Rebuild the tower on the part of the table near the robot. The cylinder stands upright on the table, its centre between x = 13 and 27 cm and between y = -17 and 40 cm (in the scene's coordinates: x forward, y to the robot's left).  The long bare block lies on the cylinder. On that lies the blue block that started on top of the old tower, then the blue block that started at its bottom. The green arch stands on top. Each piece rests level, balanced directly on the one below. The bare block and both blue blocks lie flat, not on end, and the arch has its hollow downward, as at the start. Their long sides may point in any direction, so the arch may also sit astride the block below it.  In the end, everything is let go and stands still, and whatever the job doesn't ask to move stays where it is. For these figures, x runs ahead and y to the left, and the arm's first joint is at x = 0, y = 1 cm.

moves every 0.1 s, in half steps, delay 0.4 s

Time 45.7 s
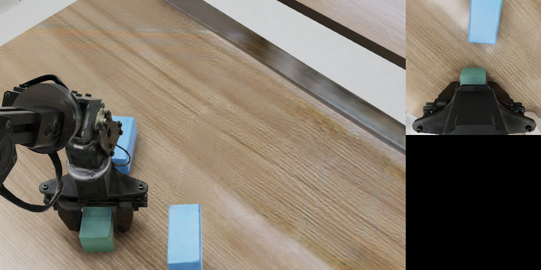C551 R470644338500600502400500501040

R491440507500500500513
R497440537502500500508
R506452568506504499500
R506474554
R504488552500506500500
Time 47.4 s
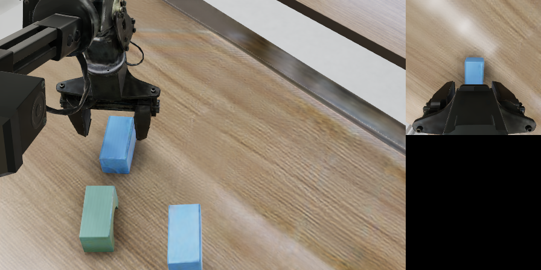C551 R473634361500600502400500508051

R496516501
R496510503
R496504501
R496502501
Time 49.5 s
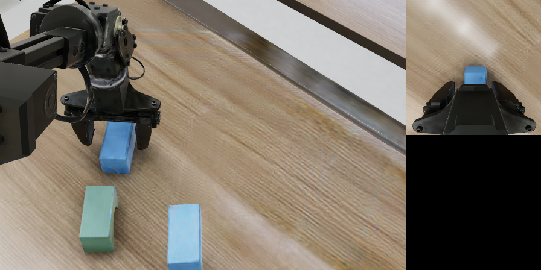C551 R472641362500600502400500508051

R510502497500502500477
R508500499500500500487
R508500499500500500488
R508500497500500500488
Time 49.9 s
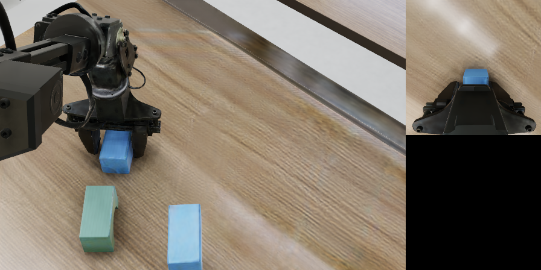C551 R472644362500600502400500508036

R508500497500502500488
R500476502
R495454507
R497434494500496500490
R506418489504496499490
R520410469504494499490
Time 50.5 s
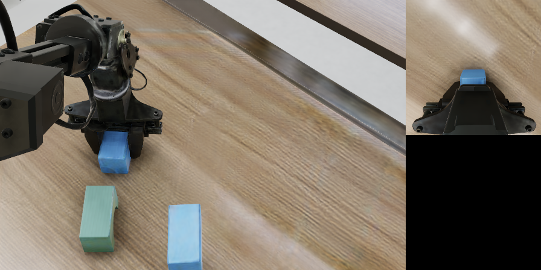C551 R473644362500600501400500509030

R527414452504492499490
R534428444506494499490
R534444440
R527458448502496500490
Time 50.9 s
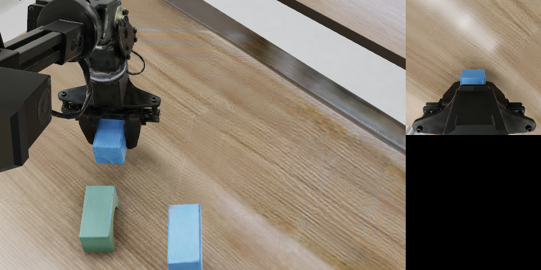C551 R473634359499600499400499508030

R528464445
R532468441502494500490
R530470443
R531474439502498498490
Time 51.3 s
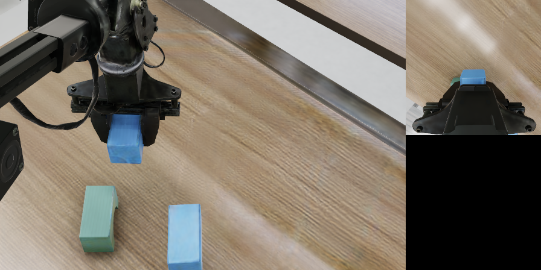C551 R479623349500600501400500504030

R531478437500496498490
R530482441
R519486463502500500490
R514492470502498500490
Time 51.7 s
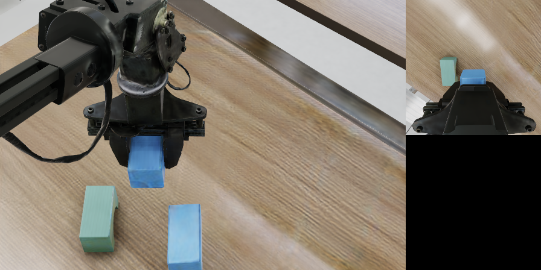C551 R485618338500600501400500501030

R514494470500494500490
R516496469
R512496474
R507494481502498500490
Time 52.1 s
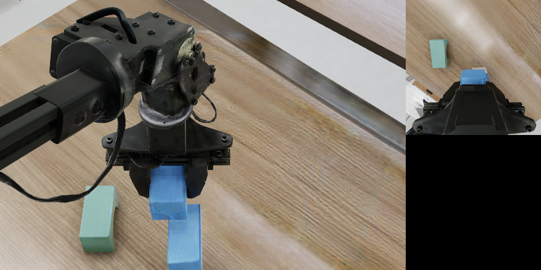C551 R490616329500600501400500499030

R503500490
R501506496
R500512498
R500514500
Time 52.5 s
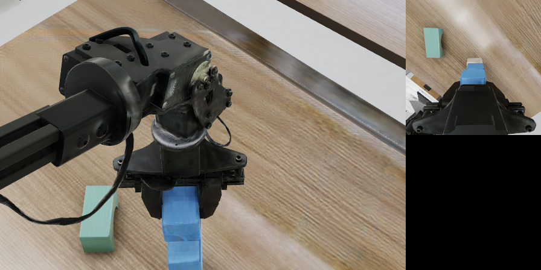C551 R492616324500600500400500497030

R500514500
R500506500
hold
hold
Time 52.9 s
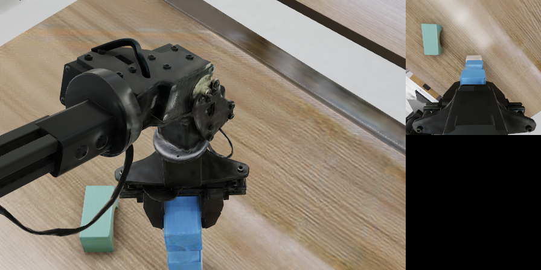C551 R492617323501600501400501497030

hold
hold
R500508502
R500514502
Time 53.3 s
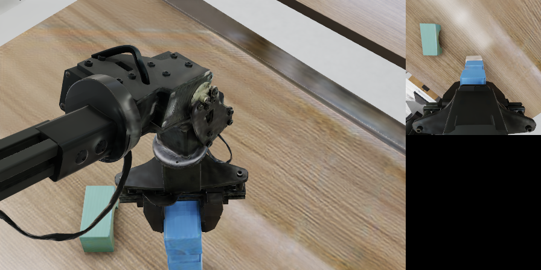C551 R492618323501600501400501497030

R498518500
R498516500
R498512500
R498508500
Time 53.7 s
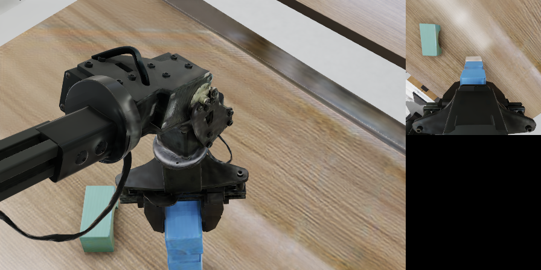C551 R493619323501600502400501496030

R498504500500500500514
R498502500500500500510
R500500502500500500507
hold
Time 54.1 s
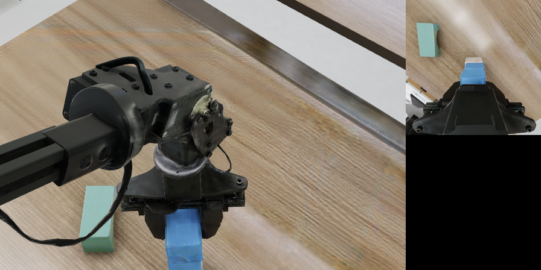C551 R492622323501600501400501496030

hold
hold
R496470503500500500513
R495440505500500500513
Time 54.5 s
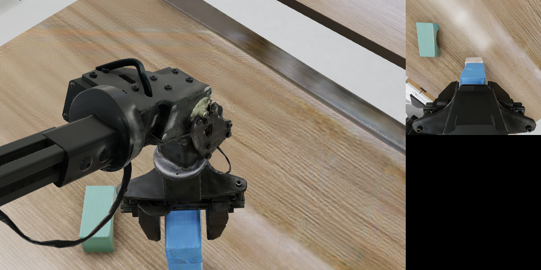C551 R492622323501600501400501496040

R501438532502500500508
R509448559
R504470554
R484496553
R466508558498502500500
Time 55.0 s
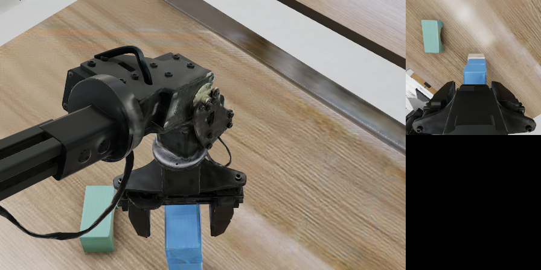C551 R492617323499600499400499496051

R460510560
R452524545
R444540532500500500500
R443544525
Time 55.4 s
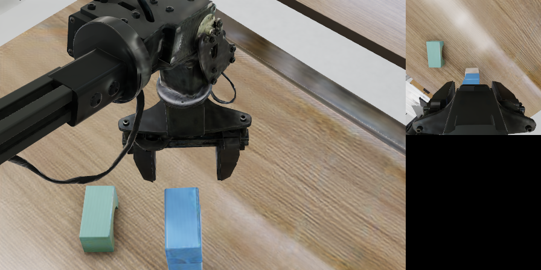C551 R491612334500600501400500498051

R442552506496498501500
R447554496498500500500
R452550491
R467534493
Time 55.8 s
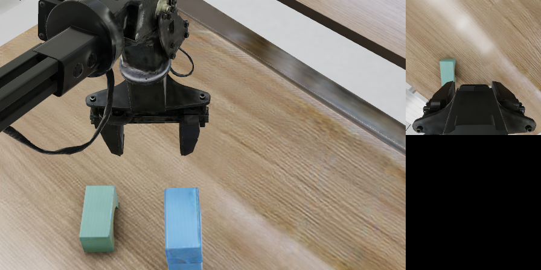C551 R482618342500600503400500499051

R474528490
R478526489498502500500
R482524486
R484520490
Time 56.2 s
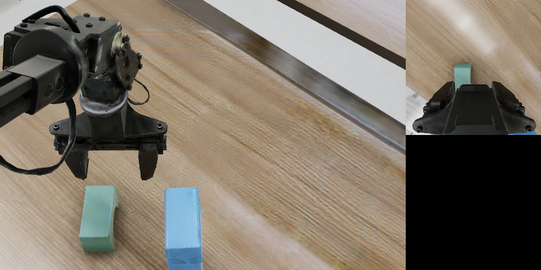C551 R475626341500600502400500500051

R487518492
R489514494
R493514495
R496516499
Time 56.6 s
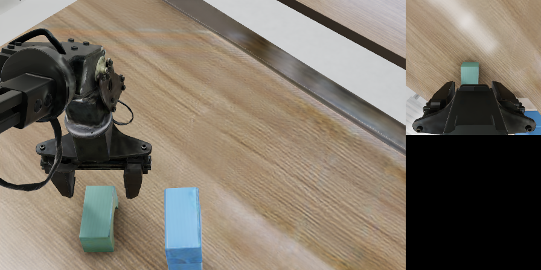C551 R471631339499600502400499501051

R496516499
R496512499
R496506499
hold
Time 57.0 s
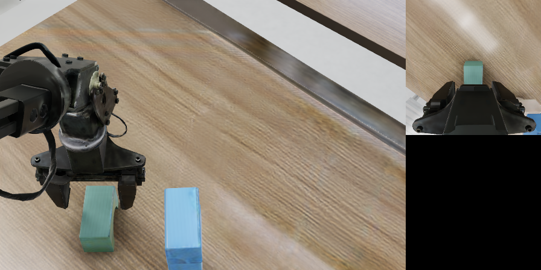C551 R470634338499600502400499500051

hold
hold
R500512500
R502522500
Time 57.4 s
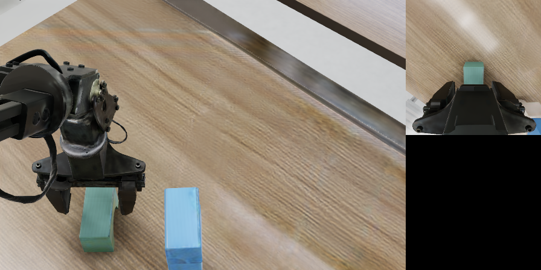C551 R470636338499600501400499500051

R503528495
R503528495
R504528497500500500495
R502526498500500500495
R502520498498500500489
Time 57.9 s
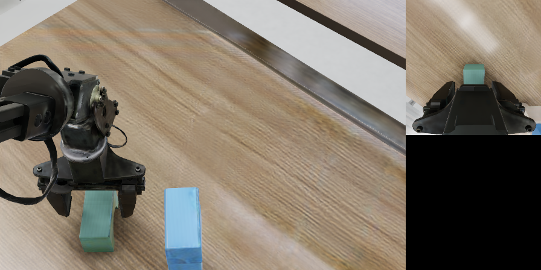C551 R470639338500600502400500501051

R502514498498500500492
R502506498500500500473
R502502498500500500477
R502500500500500500487
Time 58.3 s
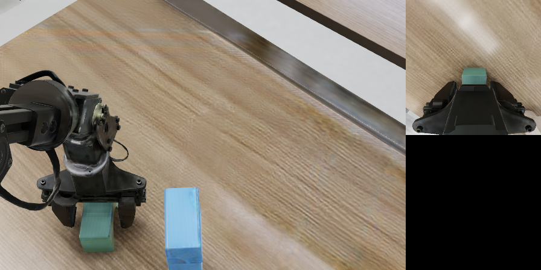C551 R470643338500600502400500501046

R502500500500500500488
R502500498500500500488
R502500500500500500488
R498478502
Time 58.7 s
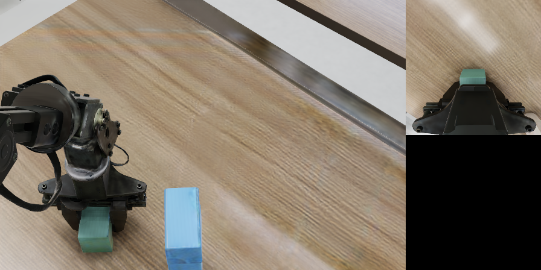C551 R470644338500600502400500501030

R495458507
R501430504
R507406505
R516388500506498499490
R523382495506496499490
R540384484508498497490
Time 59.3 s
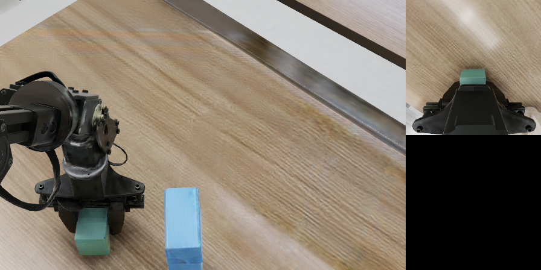C551 R469641336499600498400499501030

R551390476508498497490
R560418469506500497490
R563446464
R559462463502502500490
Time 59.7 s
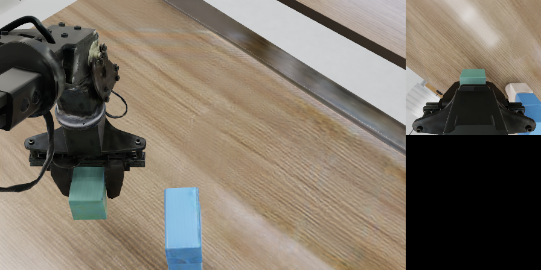C551 R472619334498600498400498499030

R541472476
R533488479
R531500479
R531502479502500498490
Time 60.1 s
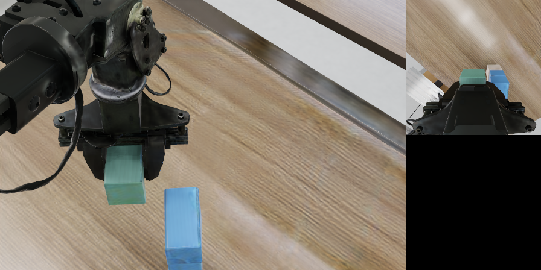C551 R483608328499600499400499496030

R526500484
R518502485
R511506490
R505510495
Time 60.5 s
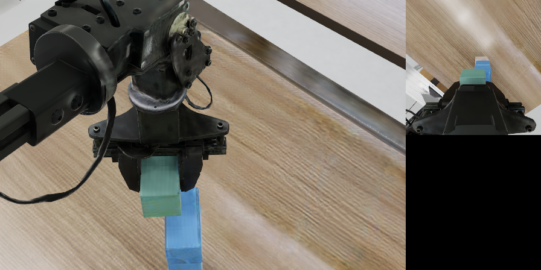C551 R489607325499600500400499497030

R502512500
R502512498
R502514498
R500508498
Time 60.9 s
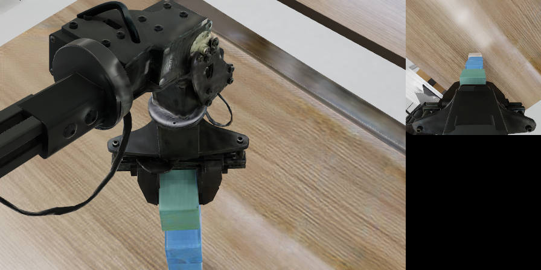C551 R492609323500600500400500497030

hold
hold
hold
hold
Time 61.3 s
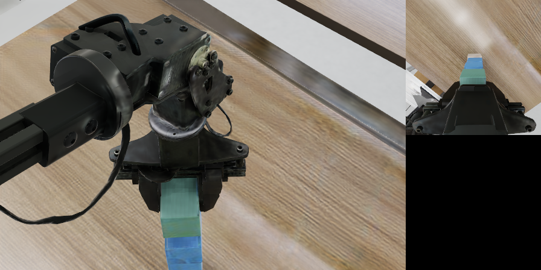C551 R492611323501600501400501497030

R502506500
R502514500
R500518498
R500516498
R500512500
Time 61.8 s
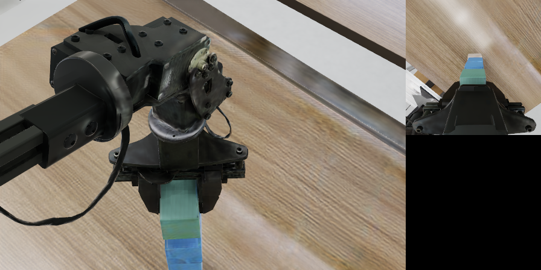C551 R492611323501600501400501497030

R502510500
R502504500500498500514
R500502500498498502510
R500502500500500500507
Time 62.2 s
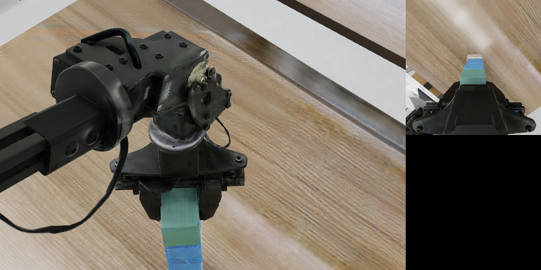C551 R492614323501600502400501497030

hold
hold
hold
R500476500500500500513
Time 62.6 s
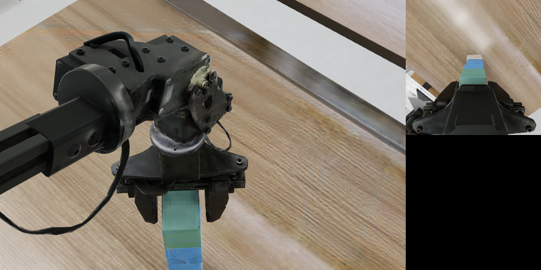C551 R492614323501600501400501496040

R500452500500500500513
R497428496500500500508
R497412494
R492418489
R488430486
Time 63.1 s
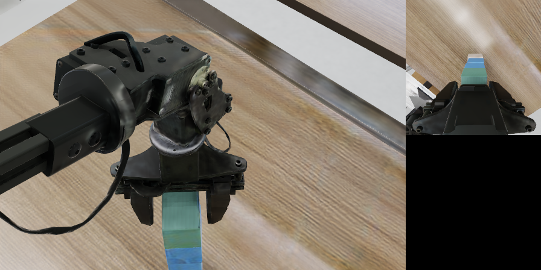C551 R492613322500600500400500496047

R493458491
R497480496
R498492500
R498494500
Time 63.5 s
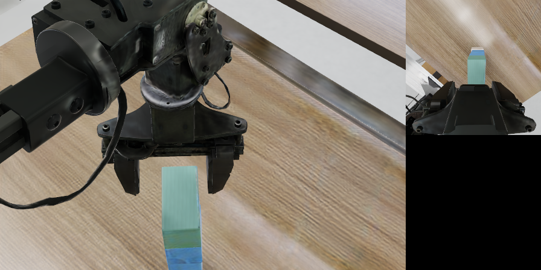C551 R490598320499600499400499496051

R498494500
R498494500
R498494500
hold
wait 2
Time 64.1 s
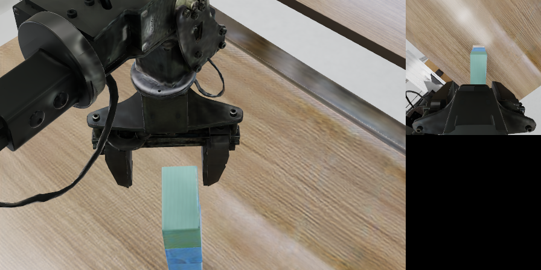C551 R490596320499600500400499496051

hold
hold
hold
hold
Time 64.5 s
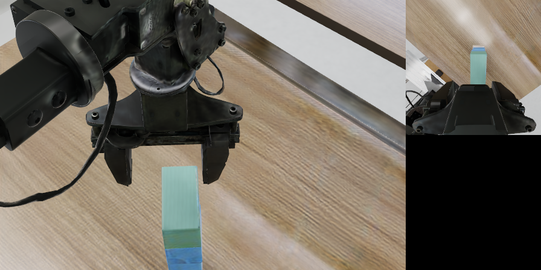C551 R490596320500600500400500496051

hold
hold
hold
hold
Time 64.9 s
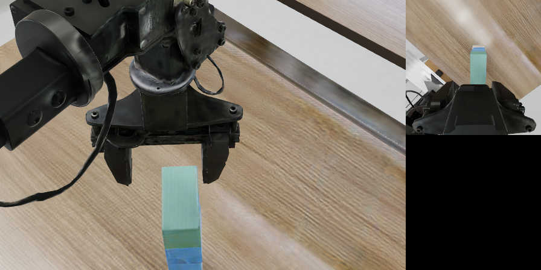C551 R490596320500600500400500496051

hold
hold
hold
hold
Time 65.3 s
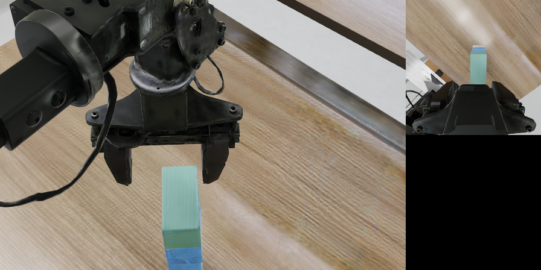C551 R490596320500600500400500496051

done
